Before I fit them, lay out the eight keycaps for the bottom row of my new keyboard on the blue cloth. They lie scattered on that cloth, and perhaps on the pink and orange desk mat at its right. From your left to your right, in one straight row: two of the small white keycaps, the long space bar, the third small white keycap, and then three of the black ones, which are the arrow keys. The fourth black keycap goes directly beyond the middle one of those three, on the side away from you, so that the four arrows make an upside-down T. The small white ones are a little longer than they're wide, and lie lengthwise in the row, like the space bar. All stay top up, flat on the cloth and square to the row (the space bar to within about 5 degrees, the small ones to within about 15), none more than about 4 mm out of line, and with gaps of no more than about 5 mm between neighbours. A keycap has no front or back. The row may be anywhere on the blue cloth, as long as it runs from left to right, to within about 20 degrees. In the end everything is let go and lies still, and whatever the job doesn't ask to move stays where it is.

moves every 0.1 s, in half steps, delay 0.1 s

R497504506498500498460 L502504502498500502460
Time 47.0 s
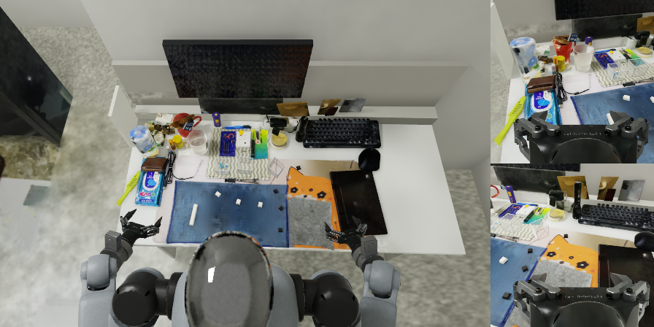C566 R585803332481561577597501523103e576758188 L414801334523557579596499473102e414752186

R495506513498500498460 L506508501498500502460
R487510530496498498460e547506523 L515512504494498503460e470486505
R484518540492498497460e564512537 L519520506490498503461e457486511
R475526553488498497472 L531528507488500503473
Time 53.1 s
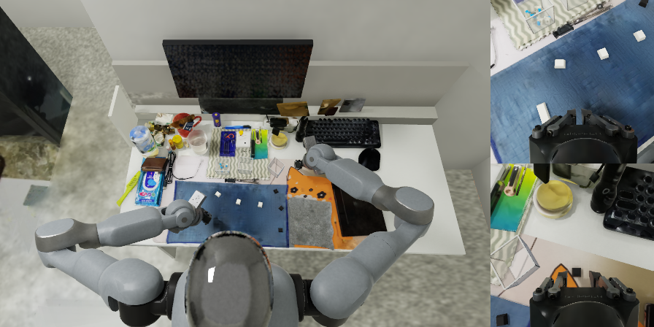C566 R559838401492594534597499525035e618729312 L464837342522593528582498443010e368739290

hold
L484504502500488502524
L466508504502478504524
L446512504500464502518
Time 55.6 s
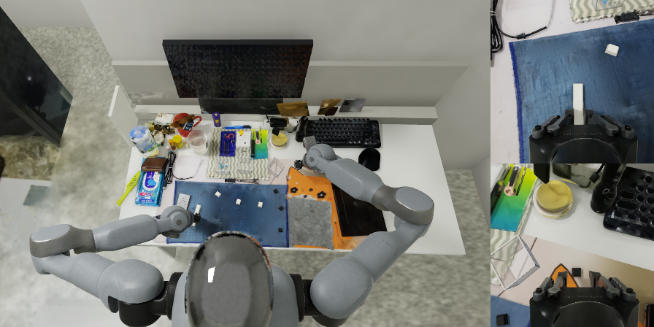C566 R559838401492594534597499525035e618729312 L448844343508594534598500478015e365738286

L525472505500518500500
L547478503502534500500
L564478501502548500500
L582484493500560500500e517492548
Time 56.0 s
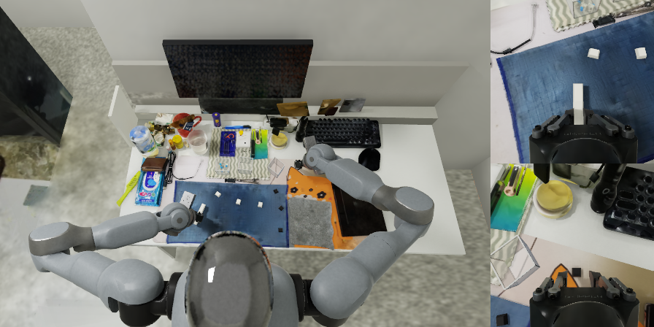C566 R559838401492594534597499525035e618729312 L455840343513594532592500461015e366736289

L590486496500568500500e529460585
L592492498500574500500
L589494501502576502500
L585500501502574502500
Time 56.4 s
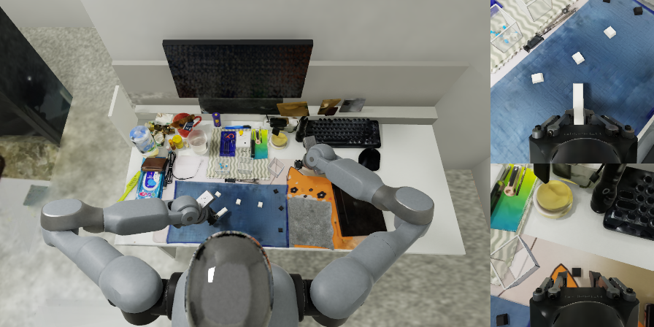C566 R559838401492594534597499525035e618729312 L472837341527594522567499426015e372731303

L583504501500572502500e588440607
L571510505500562504500e590448593
L563510509502554502500
L543516505502538502500
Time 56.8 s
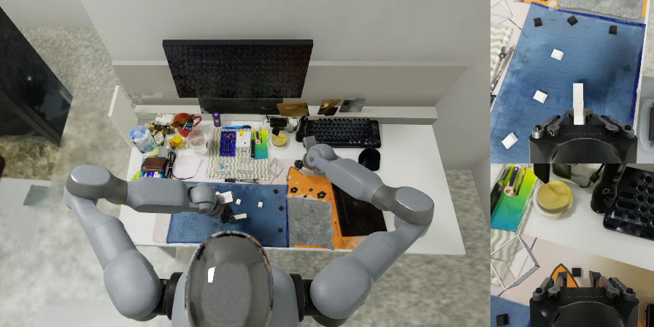C566 R559838401492594534597499525035e618729312 L492838339535594504516499401015e390718326

L527518509502524502500
L511524507500510500500e548472531
L503526512e543472526
L493518513
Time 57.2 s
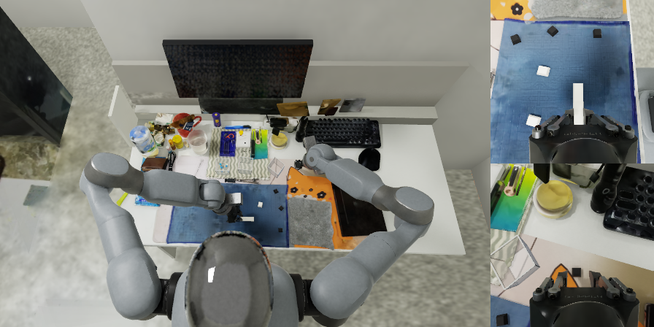C566 R559838401492594534597499525035e618729312 L498842339535594499501499400015e401714334

L495506509
L501498506
L500498504
L500498504
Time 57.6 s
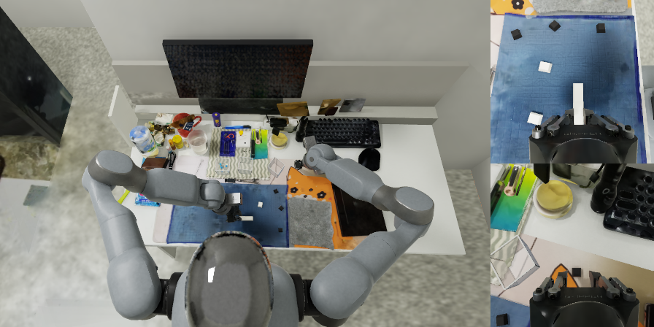C566 R559838401492594534597499525035e618729312 L497844340535594500501499400015e403713335

L500498504
hold
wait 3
L502504502
L504508502
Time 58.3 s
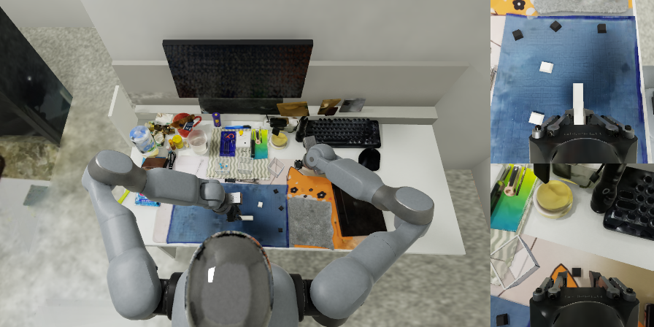C566 R559838401492594534597499525035e618729312 L497844341535594500501500400015e403713335

L502508500e517490508
L500504498e515488508
hold
hold
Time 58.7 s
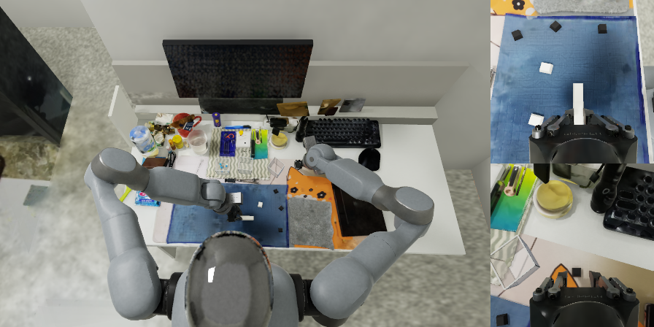C566 R559838401492594534597499525035e618729312 L498845341535594500501499400015e405712336

L500500500500500500519
L500500500500500500519
L500500500500500500515
L500500500500500500505
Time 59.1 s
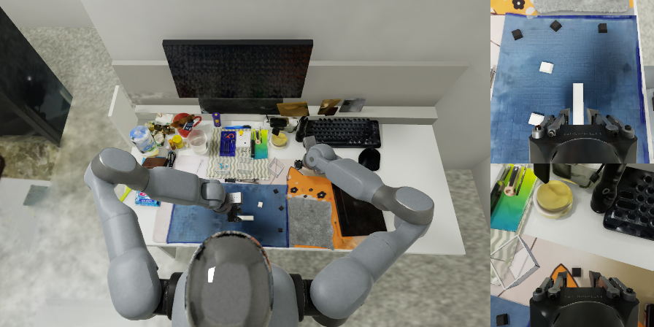C566 R559838401492594534597499525035e618729312 L497845341535594500501499400031e405711336

hold
hold
hold
L500488500
L500478500
